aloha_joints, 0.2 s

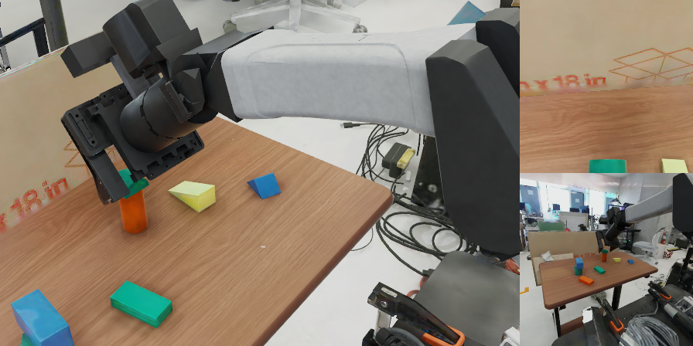R joints -1 145 127 -24 1 1, 640 -19 73, 75 -4 -66, -5 -100 1, 73. Camera 162 346 526, 50 -62 -60, -78 -62 0
[-0.025, 2.524, 2.214, -0.415, 0.019, 0.010, 0.99]

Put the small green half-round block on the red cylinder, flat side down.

[-0.025, 2.337, 2.010, -0.399, 0.019, 0.010, 1.00]
